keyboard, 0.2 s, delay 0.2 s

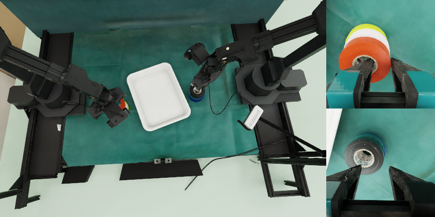R 168 709 318, -9 100 -1, 75 7 66, 42. L -231 744 216, -3 100 1, -75 -2 -66, 24. Camera 807, -1 96 28, 100 1 0

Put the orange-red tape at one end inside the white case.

L> d54 r8 s5 x24
